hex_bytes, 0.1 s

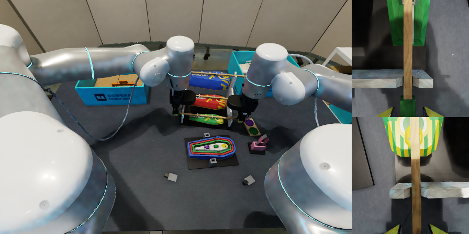R 331 664 503, -1 100 0, 13 0 99, 29. L -1 662 547, 0 100 0, -13 0 -99, 30. Camera 736, 0 79 61, 100 0 0

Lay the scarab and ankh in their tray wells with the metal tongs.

7FC8067DF800800800A688087FF7E1805806802A60
